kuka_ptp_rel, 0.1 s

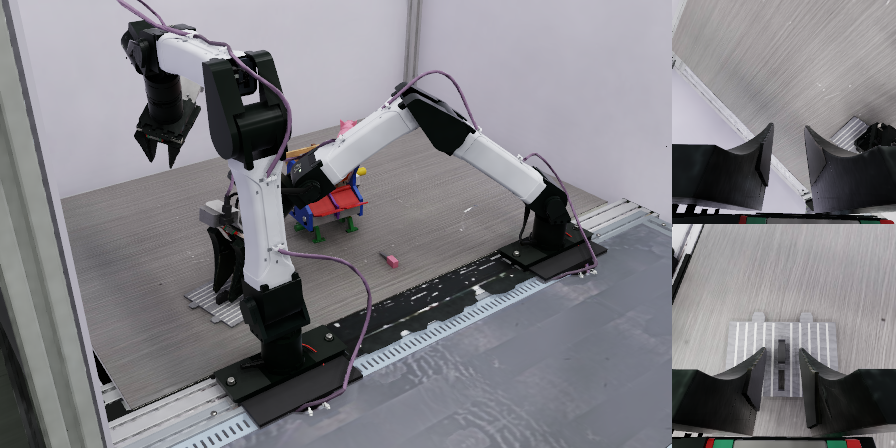R joints 64 144 110 -2 -33 -23, 208 296 26, -19 85 -49, 98 22 0, 35. L joints 1 97 95 -59 11 47, 400 306 210, 49 -19 -85, -69 -68 -25, 35. Camera -726 720 745, 71 -50 -50, -58 -82 0

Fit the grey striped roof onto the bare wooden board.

R: GRIP(34.2)
L: GRIP(35.3)
